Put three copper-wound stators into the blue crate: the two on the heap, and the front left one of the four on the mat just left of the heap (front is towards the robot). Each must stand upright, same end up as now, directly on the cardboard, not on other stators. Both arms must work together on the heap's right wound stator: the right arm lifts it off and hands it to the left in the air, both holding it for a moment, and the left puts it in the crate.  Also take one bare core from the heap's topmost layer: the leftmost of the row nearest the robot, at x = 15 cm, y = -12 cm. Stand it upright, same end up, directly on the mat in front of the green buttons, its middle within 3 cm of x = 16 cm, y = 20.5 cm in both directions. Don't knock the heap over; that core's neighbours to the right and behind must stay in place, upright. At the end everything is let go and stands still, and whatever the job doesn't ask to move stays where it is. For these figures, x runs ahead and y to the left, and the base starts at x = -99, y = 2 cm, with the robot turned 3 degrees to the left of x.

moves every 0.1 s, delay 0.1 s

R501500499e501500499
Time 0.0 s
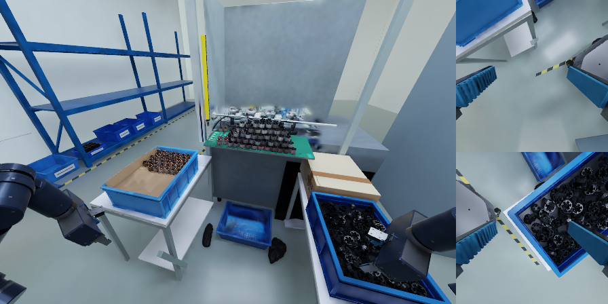C530 R608626310499596528575483563091e655600277 L395626329502597524576514437092e356602285 E500530

R504502497499503502500e506500493
R507503495498506503500e511499486
R511503493498508504500e516497480
R515502491498509506500e521496473
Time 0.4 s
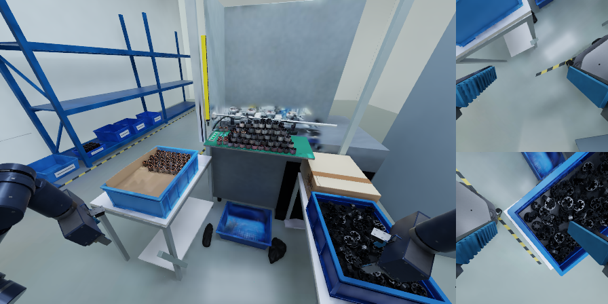C530 R609626309497596526578486561091e658599274 L395626329502597525576514437092e356602285 E500530

R518501489498511507500e524494466
R520498488498514508500e526490462
R522495487498516509500e526485457
R524491487499516508500e526480452
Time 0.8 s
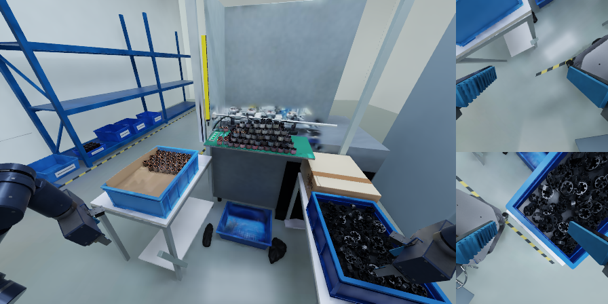C530 R617625304490596525588497547092e668595260 L395626329502597524576514437092e356602285 E500530

R525486488500517508500e524474448
R525480489502518508500e521469444
R526474490504519507500e517462442
R525468492505519506500e511456442
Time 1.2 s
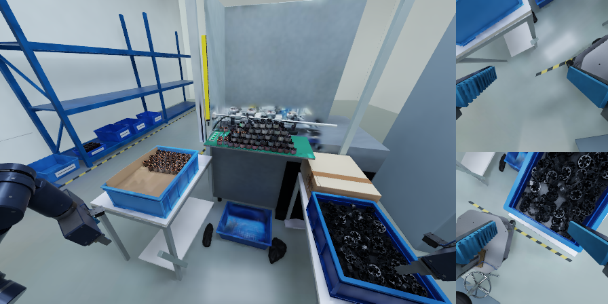C530 R626617300484594530597508524092e677584238 L395626329502597525576515437092e356602285 E500530

R523461494507518505500e505450443
R519455496508517503500e498445445
R514450498509515501500e491438449
R507446501510512500500e483437455
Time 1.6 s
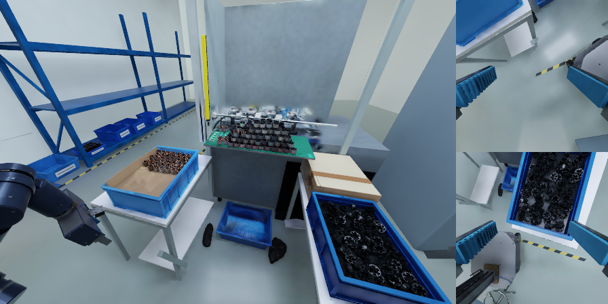C530 R635599298487589544599514501092e679563215 L395626330502597525576515437092e356602285 E500530

R500441505512511499500e475437459
R491441508512509497500e469434466
R481443510511506496500e463435474
R471446512510503496500e458437480
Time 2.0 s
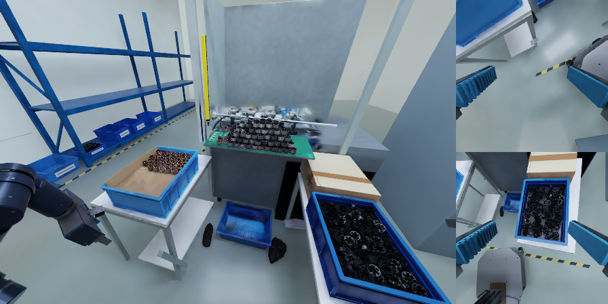C530 R631571301496578562598514489092e666533198 L395626329502597525576515437092e356602285 E500530

R462451514510500495500e454441487
R453458515509498494500e451446492
R446467516507497495500e449450498
R441476515506495495500e449456503
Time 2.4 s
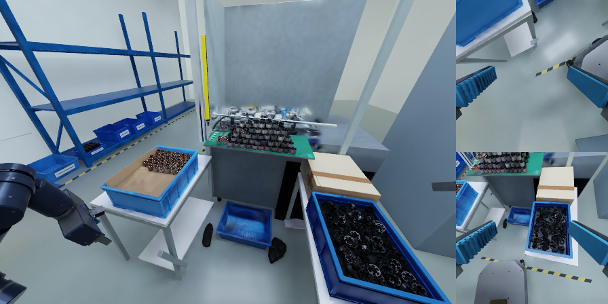C530 R611552307499569573599509493092e647511193 L395626329502597525576515437092e356602285 E500530

R438485514505493495500e450463506
R438493512503493496500e451468508
R441501509501493496500e454473510
R445507506500493497500e458479511
